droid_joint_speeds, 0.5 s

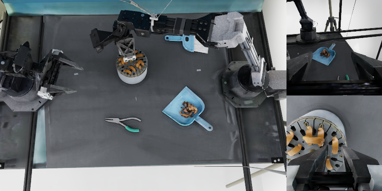R joints -15 36 -26 5 78 -33, 122 48 114, -6 6 -100, 96 29 -4, 22. L joints -12 -55 70 2 -13 -2, -61 186 296, -21 -98 -3, -98 21 1, 67. Camera -319 -11 993, 28 -2 -96, -2 -100 1

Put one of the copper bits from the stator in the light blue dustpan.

[0.00, 0.00, -0.01, 0.00, 0.01, 0.00, 1.00, 0.00, 0.00, 0.00, 0.00, 0.00, 0.00, 0.01]
